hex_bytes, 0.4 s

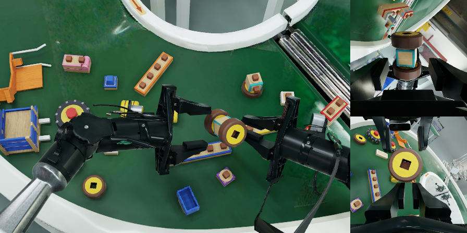R 131 806 366, -79 34 51, 16 -68 71, 13. L 56 785 354, 90 36 24, 8 -69 72, 57. Camera 1019, 0 90 43, 100 0 0

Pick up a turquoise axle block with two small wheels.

800800800800800800FFF7AF7E59AD7FA7B1815305
